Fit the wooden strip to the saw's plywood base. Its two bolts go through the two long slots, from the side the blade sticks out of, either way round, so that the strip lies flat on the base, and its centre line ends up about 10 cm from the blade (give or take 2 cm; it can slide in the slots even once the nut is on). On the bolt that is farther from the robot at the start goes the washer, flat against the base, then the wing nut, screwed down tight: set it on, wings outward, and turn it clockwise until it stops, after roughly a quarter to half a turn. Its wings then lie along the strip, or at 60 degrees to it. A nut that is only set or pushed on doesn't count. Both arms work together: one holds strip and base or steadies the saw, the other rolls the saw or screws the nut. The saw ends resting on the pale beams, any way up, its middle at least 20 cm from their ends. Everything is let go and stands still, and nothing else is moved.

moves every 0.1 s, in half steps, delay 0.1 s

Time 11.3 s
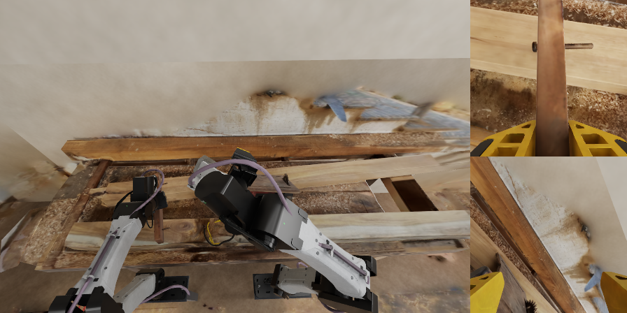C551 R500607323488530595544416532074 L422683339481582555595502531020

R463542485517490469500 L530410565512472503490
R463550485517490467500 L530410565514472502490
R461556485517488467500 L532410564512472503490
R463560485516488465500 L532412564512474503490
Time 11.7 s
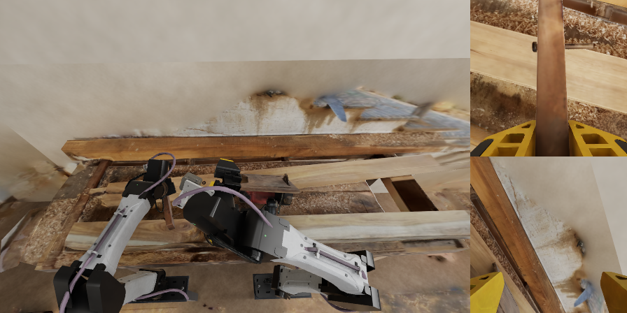C551 R491613320482522596534410527074 L429675347475583550592503540020

R463566485516488465500 L535412564514474502490
R462570487516488465500 L536414563513474500490
R463574488516490465500 L536414563513474500490
R463580488513490465500 L523432546514480502490
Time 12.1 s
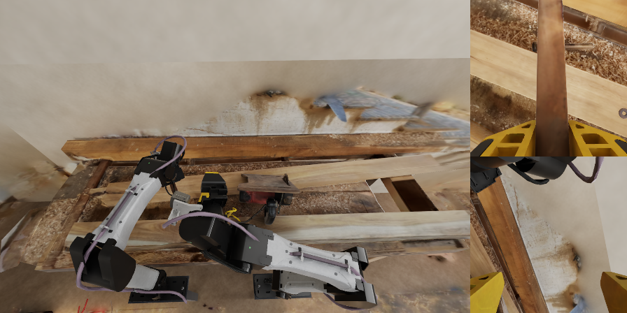C551 R483622318476515596524405521074 L435666355470584545587505549020

R464584490513490465500 L508450529517486502490
R463584491513490467500 L497462512514492505490
R461588492513490467500 L496466511511494504490
R460594493512490466500 L499466511511498504490
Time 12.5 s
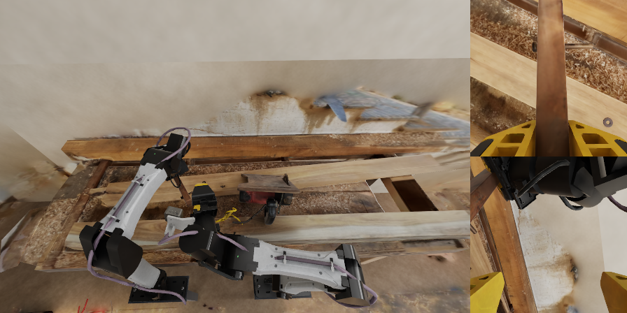C551 R476633316471509595515402514074 L437663359468584545584503554020

R458598495510490464500 L499466511511498504490
R469578496508492468500 L500472510508498504490
R474568495506492472500 L499482506505500504490
R475560497504490476500 L500494503
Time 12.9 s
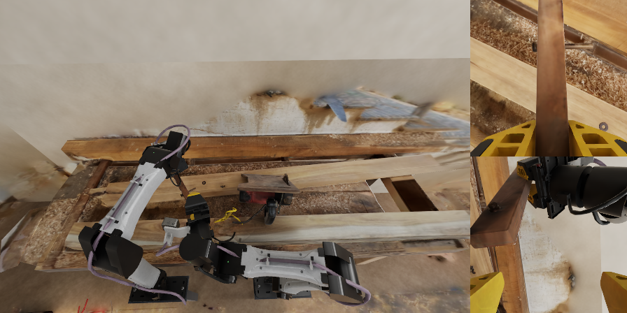C551 R471643315468506595506401509074 L437659360466581548583502555020

R474562495504490479500
R475560497503492480500
R478554497503492480500
R479548496502492483500
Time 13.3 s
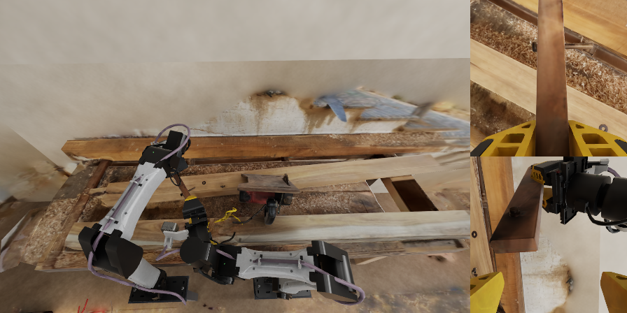C551 R469648315467505594502400506074 L437659360466581548583502556020

R482544496501492484500
R482544496501492484500
R482544496500492487500
R482544496500492487500
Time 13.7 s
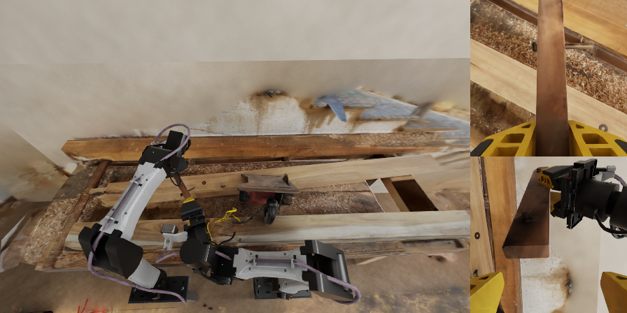C551 R467651315466504594499400504074 L437659360466581548583502556020

R485538497500492487500
R488532497500494487500
R489528496499494488500
R492528496499494488500
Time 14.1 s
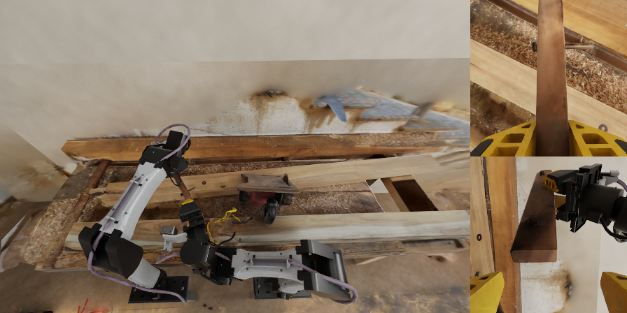C551 R466653315465504594498400504074 L437659360466581548583502555020

R492528496498496491500
R492528496498496491500
R493524498498496491500
R496514498498496494500
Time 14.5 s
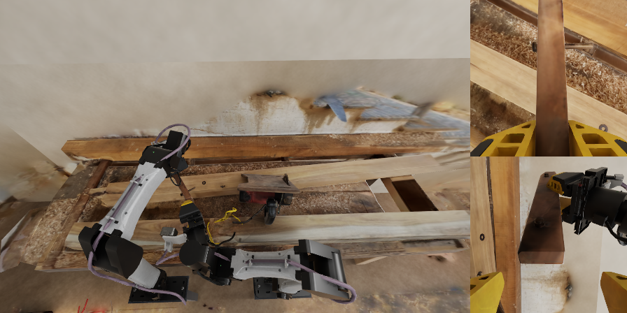C551 R466655315464505593495400504074 L437659360466581548583502555020

R497506500
hold
hold
hold
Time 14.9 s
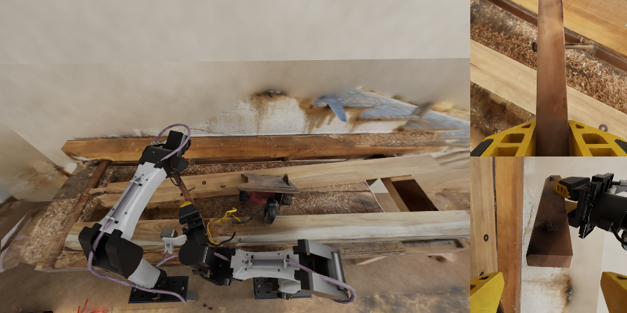C551 R465656314463507592493400504074 L437659360466581548583502555020

hold
R495502516501500502500
R489506529502500503500
R484508538
R488510540503500498500
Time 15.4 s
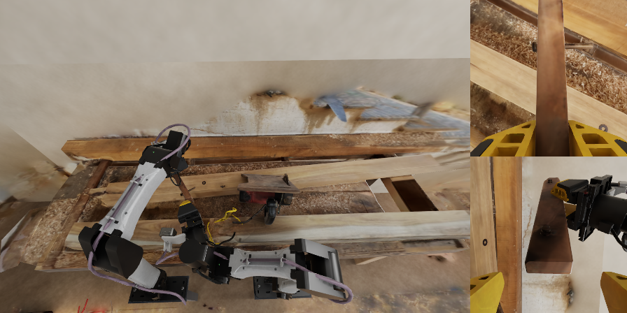C551 R463657316462506592495400504074 L437659360466581548583502555020

R488502534
R492494522
R492492519
R492486522
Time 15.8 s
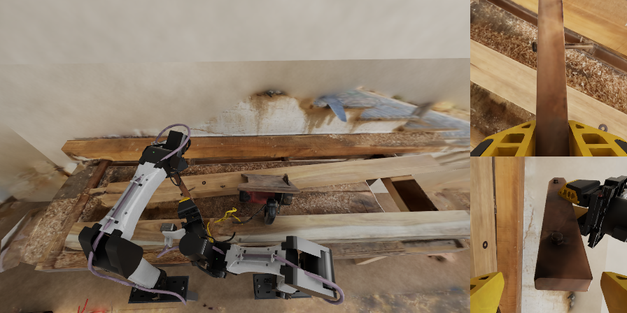C551 R462659320461506592493400504074 L437659360466581548583502555020

R492486526
R491482527504502505500
R490476526503502508500
R490474523503500508500
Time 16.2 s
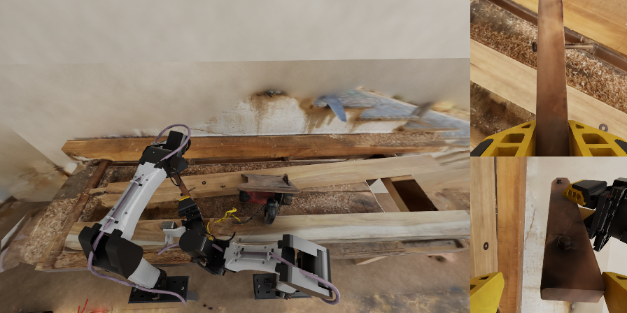C551 R461661323461507592492400504074 L437659360466581548583502555020

R492472519502500506500
R492472516502502506500
R493472513503502508500
R494472512503502508500
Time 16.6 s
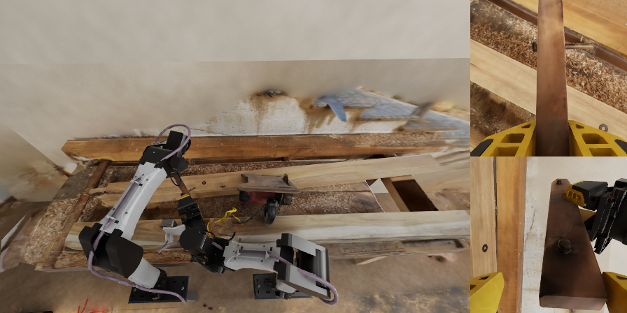C551 R461661324461507592492400504074 L437659360466581548583502555020

R494472512502502506500
R496472511504502505500
R496476508504502505500
R499488506
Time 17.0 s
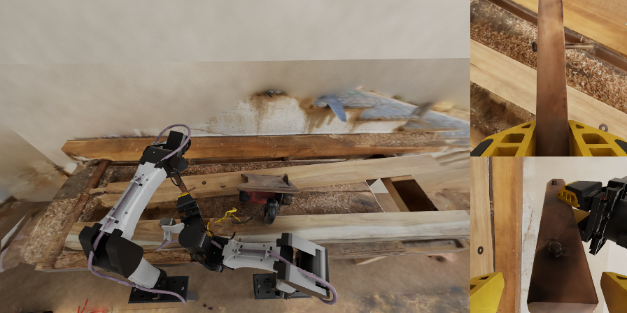C551 R460659325461506592494400504074 L437659360466581548583502555020

R498494504
R500496503
hold
hold
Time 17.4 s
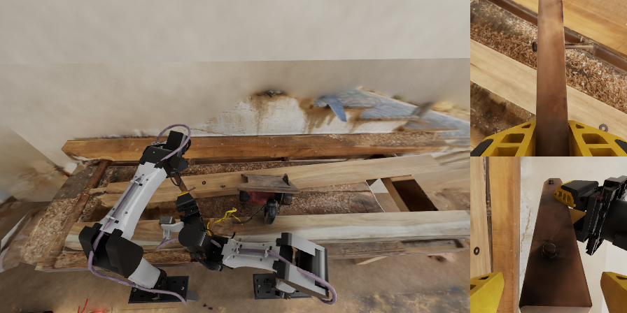C551 R460658325462505592494400503074 L437659360466581548583502555020

hold
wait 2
R500500500500500500460
R500500500500500500460
R500500500500500500460
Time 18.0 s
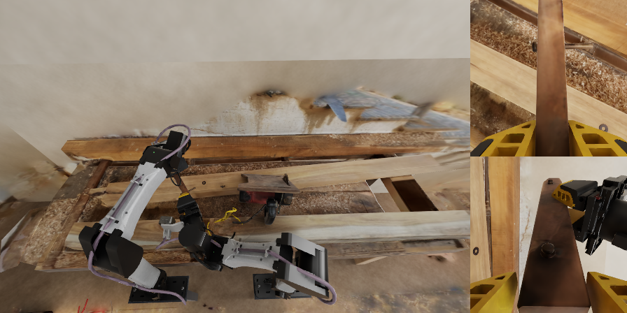C551 R460658325462505592495400503048 L437659360466581548583502555020

R500500500500500500460
R500500500500500500460
R499500498500500500460
L500498500500500500527
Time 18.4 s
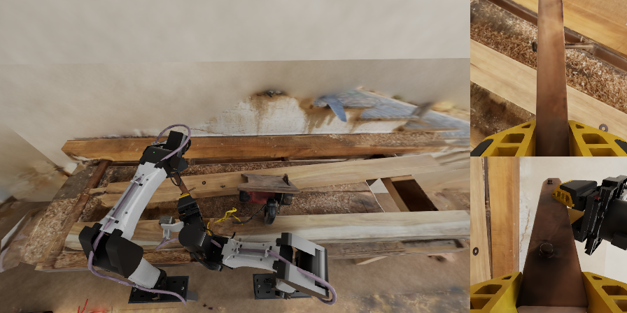C551 R460658325462505592495400503043 L437659360466581548583502555020

L500498500502500499527
L500498500502500499521
R502494499
R502492499
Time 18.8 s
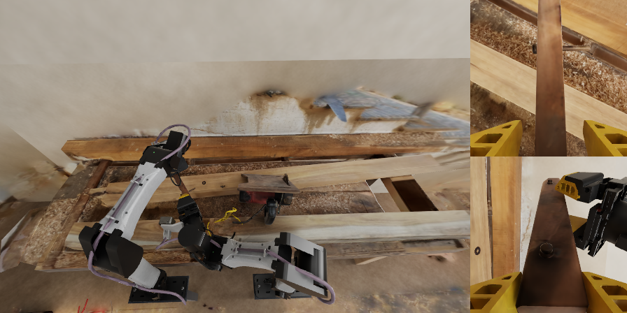C551 R460659325462505592493400503043 L437659360466581548583502555047

R502492499
R502494499
R502494499 L497472500
R502494499 L493448498
R502494499 L481438495
R502494499 L472448496
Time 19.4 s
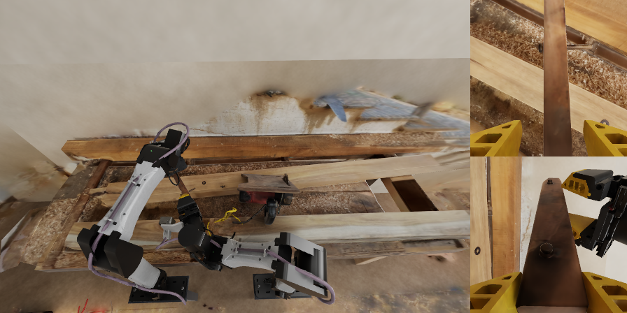C551 R460659325462505592493400503043 L437655359466581548584503555047

R520478503493510513490 L455476481
R535464506484518525490 L445478472
R549444511479526539490 L452486467500502500500
R558422513479534551490 L464504473494506499500
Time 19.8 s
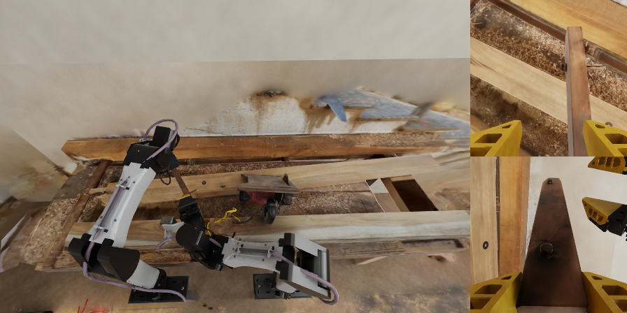C551 R462660325464512593492401509043 L430650356466580549583501556047

R562418515478538557490 L490528490488510497489
R565424518478542560490 L510542503484514495489
R566430520478544560490 L527548512481516495494
R565432518481544560490 L533556517478516494500
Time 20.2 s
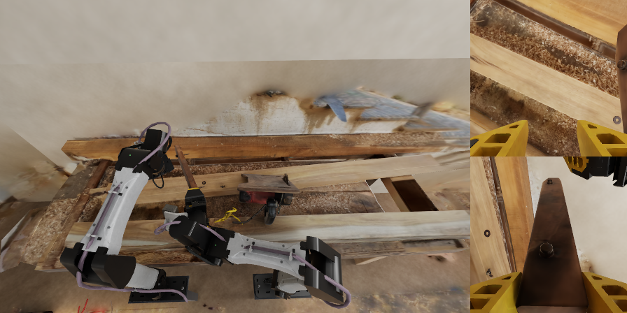C551 R469651326476521595509403524043 L429652353469582547585502552037

R565430518482544562490 L538564523475516494500
R565430518484544561490 L543564523475518494500
R565432518484546561490 L546558520477518493500
R559440518485544559490 L546552520478518492500
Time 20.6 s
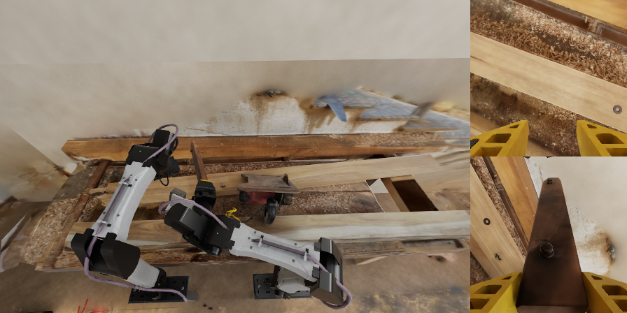C551 R478643328489531594532411533043 L433660356474588540589505546036

R552452518484544558490 L546548523481518492500
R546466520482542552490 L547546525483518491500
R543476520479540549490 L547544525483518491500
R543478520479538549490 L548542526481518492500
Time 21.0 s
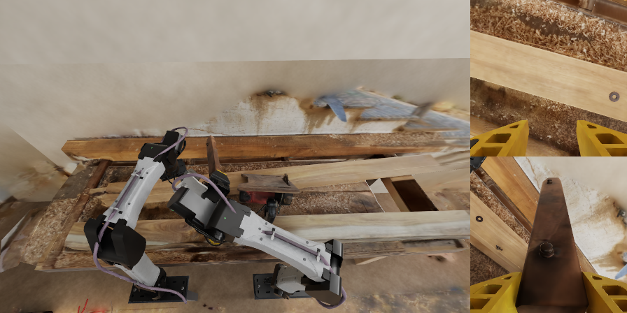C551 R488634329499541591558426534043 L440668358480593532592506537036

R545482519480538546490 L547544525481518492500
R547486519480538543490 L548546526483518491500
R550494519478538540490 L547546525483518491500
R550498519477536538490 L548546523481518492500
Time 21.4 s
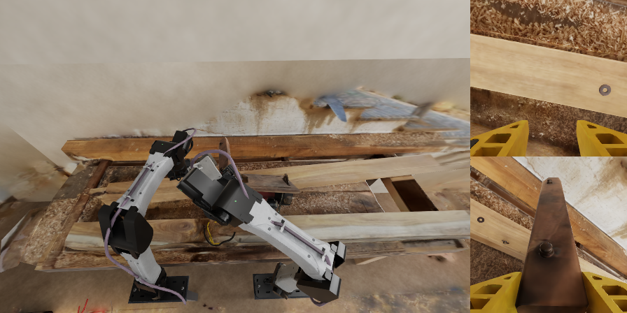C551 R496630331505554584578445531043 L446676361486596525595506529036

R553506520477534538490 L548546523481518492500
R555512518477534536490 L548548523481518492500
R561522516476532534490 L547548522483518491500
R565526515473532534490 L547548522483516491500
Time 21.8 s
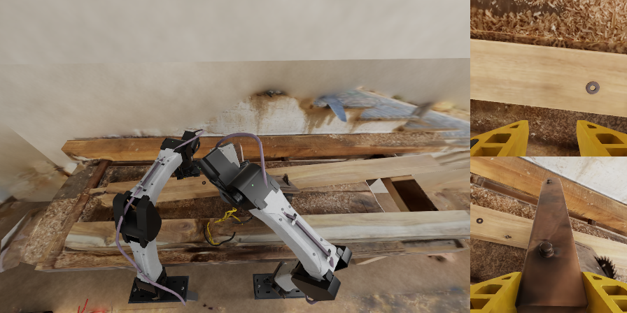C551 R506629333507566575592466520043 L452683363491598517598506521036

R565532513474528532490 L546546520483516491500
R562532508478524530490 L543542520484514492500
R550528502482518526490 L536536517487512493500
R540532497485512519490 L531530514489510493500
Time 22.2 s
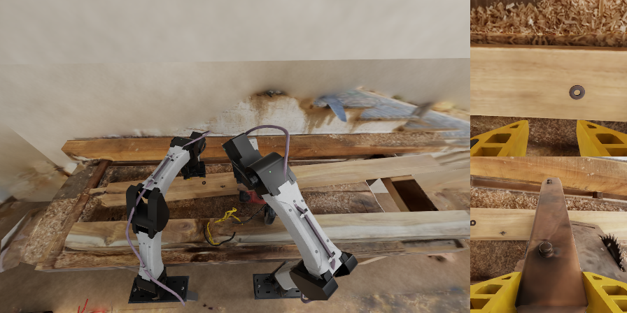C551 R517633337507576565599485507043 L458689366494599509599504513036

R533536497485508514490 L524526512491510495500
R527536499485506509490 L523524510492508496500
R523534497488506507490 L520522510492506496500
R520530497488504504490 L519520508492506496500
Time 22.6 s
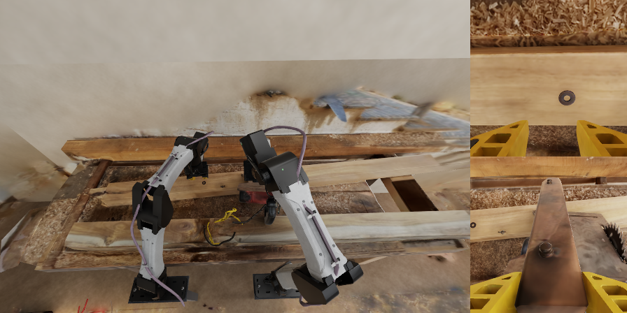C551 R523635337504579561600495501043 L461691367496600506599503509036

R519528495490504503490 L516520508493504498500
R520526497491502502490 L516520508495504496500
R519526495491502502490 L516520508493504498500
R520524497491502502490 L515520509493504498500
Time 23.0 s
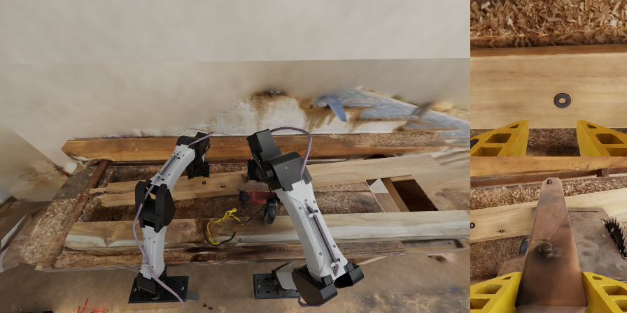C551 R525637338502581558600499498043 L462693367496600504600503508036

R515522496492502499490 L513518507495504496500
R509520495493500498490 L511516504495504496500
R505518494493498498490 L511514504
R506518495495498496490 L509514505
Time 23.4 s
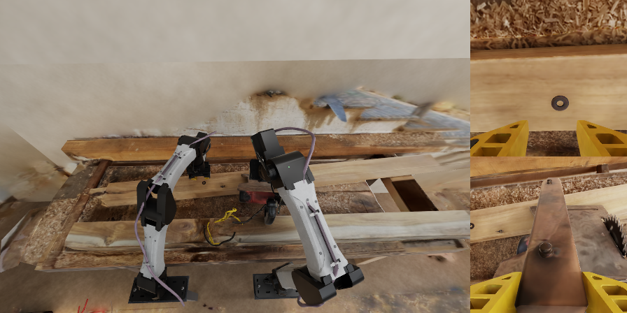C551 R526638338501582557600501497043 L462693368497600504600503507036

R508518494495500496490 L508514504
R508518494494500495490 L507512502
R506512495 L504506502
R505508496
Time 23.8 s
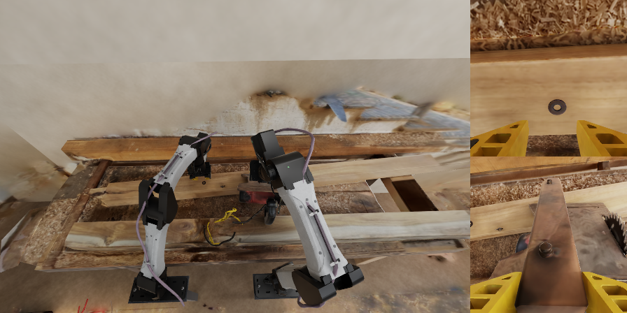C551 R527639338501583556600501497043 L463695368498600502600502506036

R505506496
R505504496
R504500499
hold
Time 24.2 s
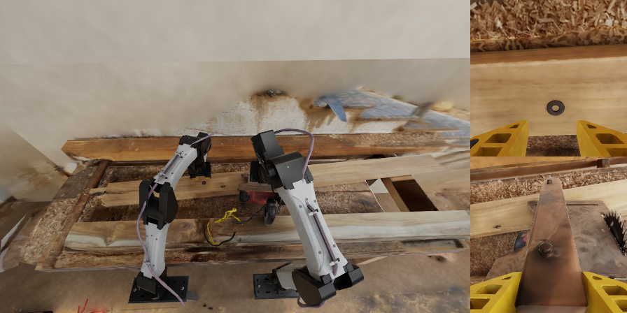C551 R527640337502584555600500497043 L464695368498600502600502506036

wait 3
R504508502503498500490 L500510497
R510516503 L504520495
R508520501503496500490 L504528492
R504518499503494500490 L502534483
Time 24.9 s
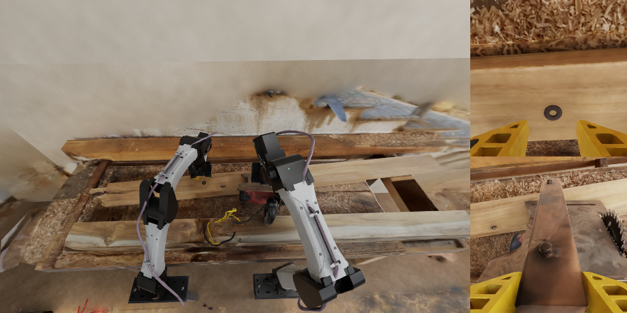C551 R529642337503583555600499497043 L464696369499600503600501505036

R496516495501494502490 L499530483
R494516492 L496524485498500501500
R492514496 L495520486
R492516499 L493516488
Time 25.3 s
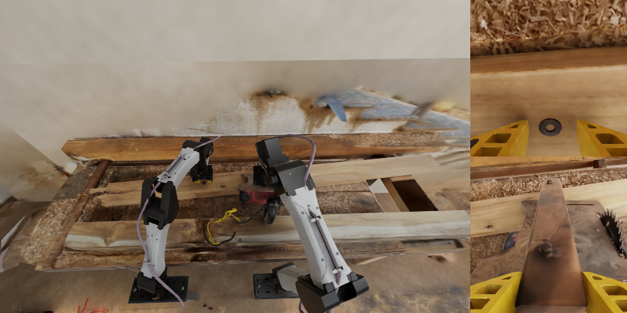C551 R530644337503582557600498498043 L465702368498600501600502504036

R491518502 L495508486
R492522503 L495508486
R491522505 L495508486
R492524503494496502490 L495508486
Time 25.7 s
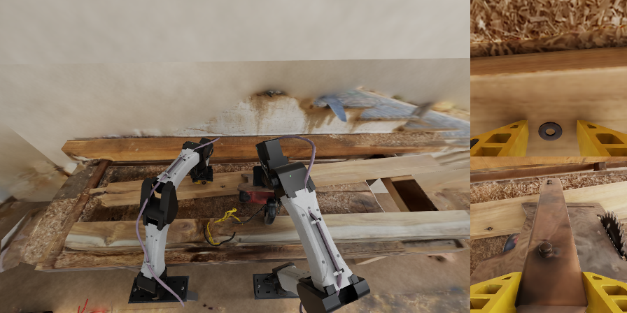C551 R530645337503581558600498498043 L465703368498600503600501504036

R491524502494496502490 L495508486
R491526502494496502490 L495508486
R490518497500498503490 L495508486
R489518493 L495508486
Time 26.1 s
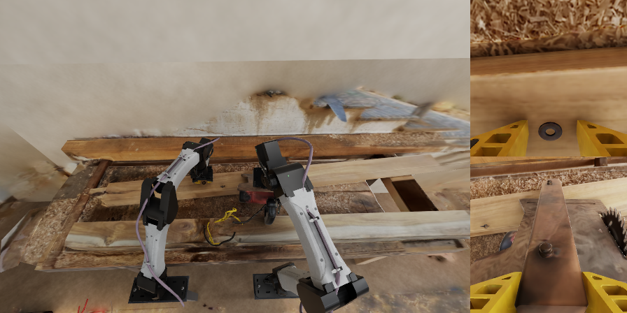C551 R530647337503582557600498498043 L465703368498600503600501504036

R488518494500498503490 L495508486
R489516493501498502490 L495508486
R488512491 L495508486
R488512491 L495508486
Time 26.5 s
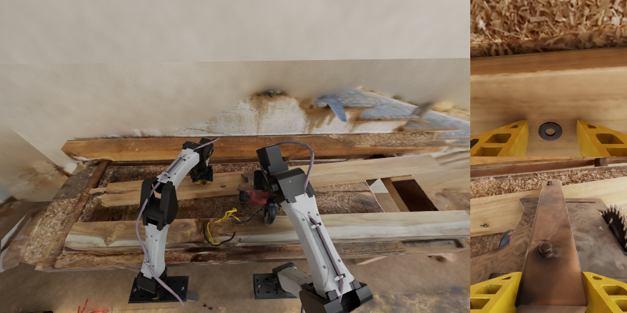C551 R530649336502581558600498498043 L465703368498600503600501504036

R488508491502500503490 L495508486
R489510489 L495508486
R489508489502500503490 L495508486
R488506494 L495508486
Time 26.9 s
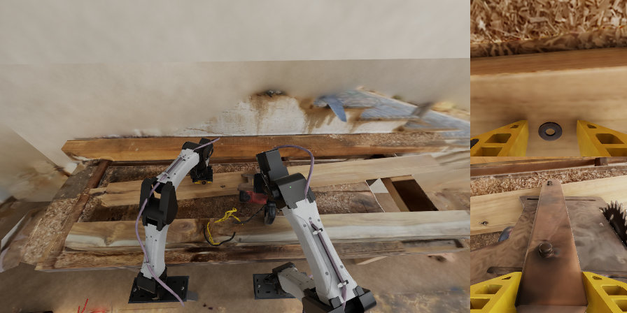C551 R530650334502580559600498499043 L465703368499600503600501504036

R489504499 L495508486
R489504499 L495508486
R489504499 L495508486
R490504500 L495508486
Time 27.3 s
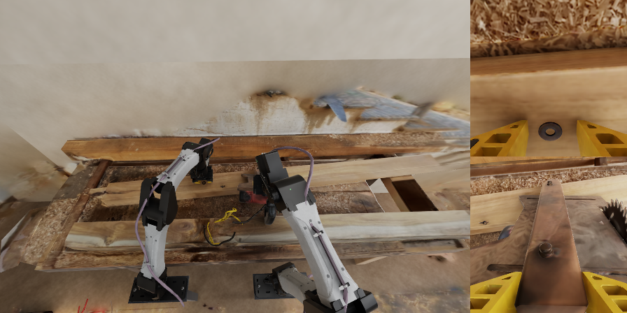C551 R530650333503580560600498498043 L465703368499600503600501504036

R490502500 L495508486
R493502501 L495508486
R494502499 L495508486
R496502501 L495508486
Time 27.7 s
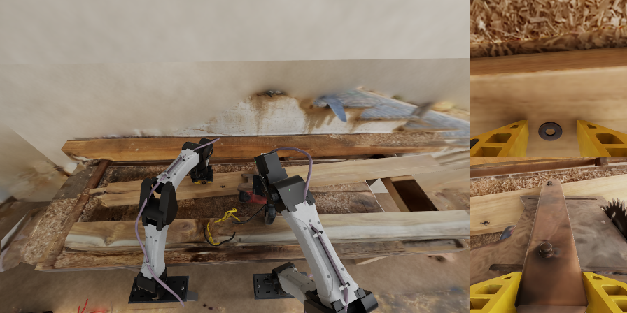C551 R530650333503580560600498498043 L465703368499600503600501504036

R496502501 L495508486
R496502501 L495508486
L495508486
R497502500500498500524 L495508486496500501464
R498502501500498500524 L495508486496500501464
R500502500499500498520 L496504488496500501484
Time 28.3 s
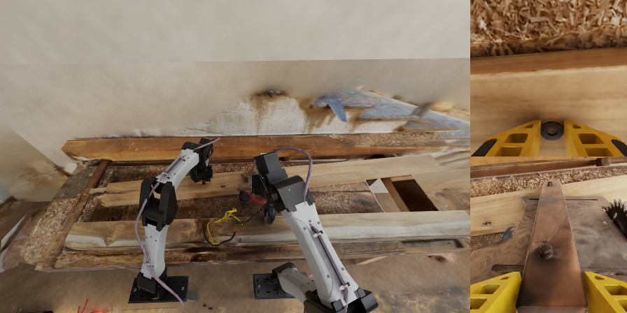C551 R529650333502580561600499498056 L465702368499600503600501504017

R502504496 L494504489496500501484
R503504498 L494504489497498502484
R504504499 L494504489
R505486486 L494488489
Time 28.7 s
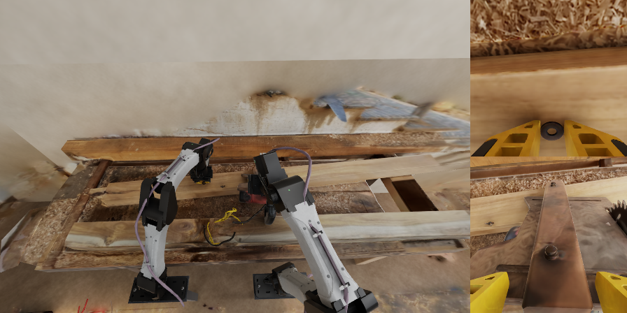C551 R528650333501580561600500499066 L465703368498600503600501504017

R504470476 L497474490
R502448473 L498458494
R502432476510502503500 L503446508
R503446488510468477486 L504458512506500498490
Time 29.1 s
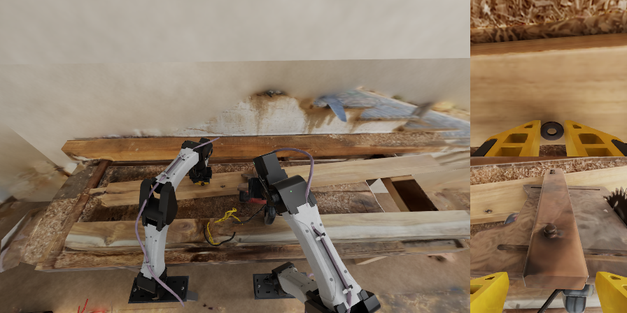C551 R528648328501583556600498501066 L464700365497600499600503504017

R504462499511434451486 L502476509
R505476504508404428493 L502490506
R505480504508388415500 L501494504
R505478504509380410500 L501494504
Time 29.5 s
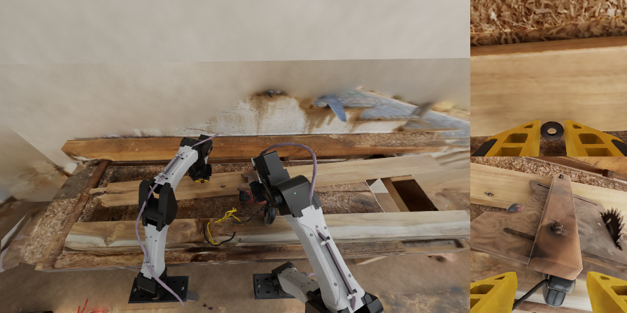C551 R529645327500582558593478531052 L464696366498600501600502504017

R504478505508376408500 L501494504
R504480505506374407500 L501494504
R504480505506374407500 L500496503
R516486501518404438500
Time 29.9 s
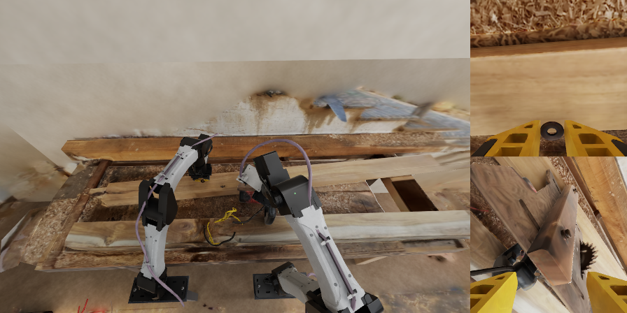C551 R530644327499582558543448574052 L464695367498600502600502504017

R524490499524432472500
R531500491521456494500
R514506489510470500500
R501512494506474505500
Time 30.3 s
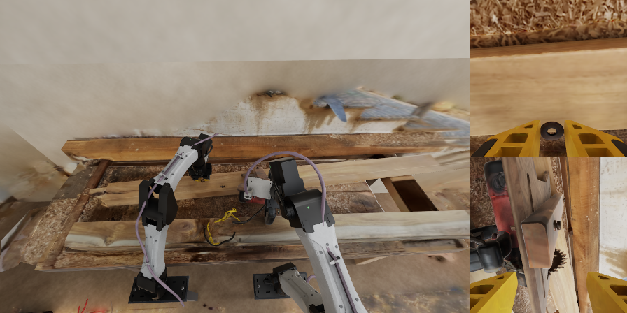C551 R536643327493575566509434575052 L464695367498600502600502504017

R500512500506478508500
R505510496507480509500
R504506495509480511500
R502506496509482511500
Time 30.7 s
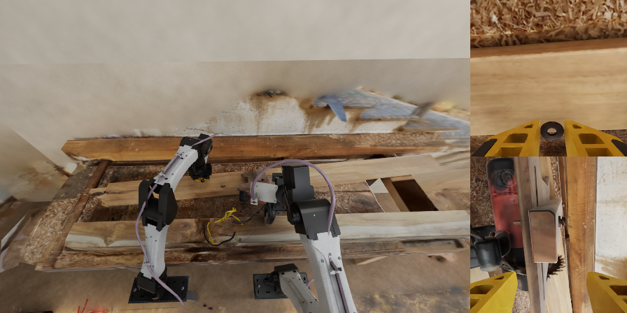C551 R538645327486572568506432573052 L464695367498600502600502504017

R502506496510482513500
R496504498507484509500
R490502497505486506500
R488500501502490503500
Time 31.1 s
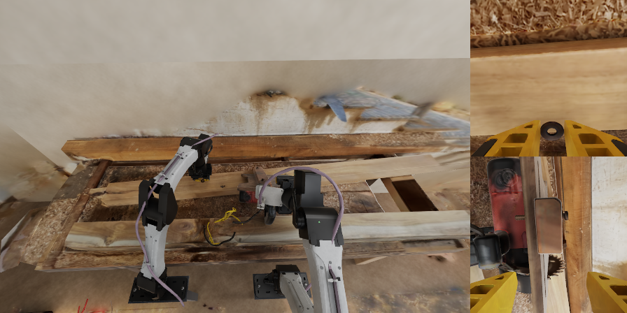C551 R540646326479568570505429570052 L464695367498600502600502504017

R494500502501494504500
hold
hold
hold
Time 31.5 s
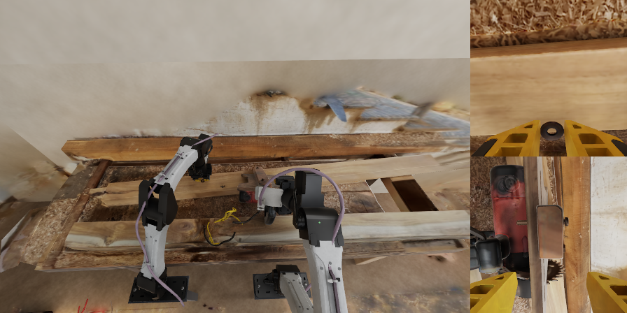C551 R539645326476567570504429570052 L464695367498600501600502504017

hold
hold
hold
hold
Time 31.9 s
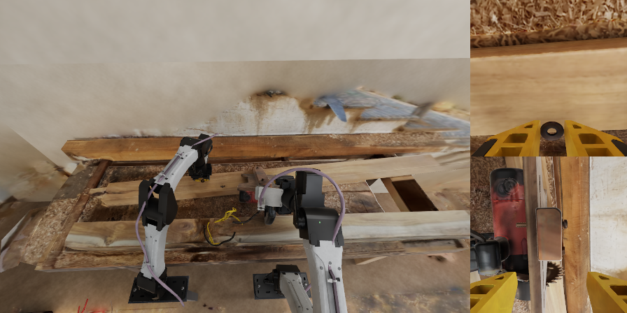C551 R538645326475567570504428570052 L464695367498600501600502504017

R496520518
R491538535
R491538525
R490538523494502499500
